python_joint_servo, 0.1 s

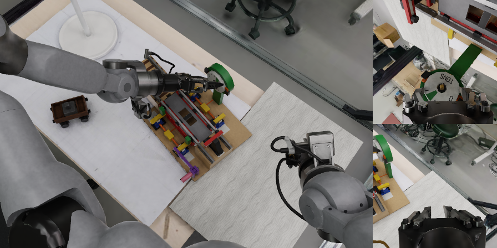R joints 76 69 -114 125 133 -7 28, 469 -5 246, 55 29 -78, 67 -71 21, 24. L joints 111 23 -30 -109 45 18 -24, 505 278 164, 75 -51 -43, 14 75 -65, 70. Camera 91 35 1016, 29 24 -93, 64 -77 0
right.servo_j([1.335, 1.208, -1.987, 2.184, 2.320, -0.122, 0.485])
right.gripper.move(0.024)
left.servo_j([1.933, 0.393, -0.525, -1.896, 0.778, 0.306, -0.423])
left.gripper.move(0.070)

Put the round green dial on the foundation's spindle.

right.gripper.move(0.025)
left.servo_j([1.913, 0.403, -0.508, -1.910, 0.791, 0.319, -0.395])
left.gripper.move(0.028)
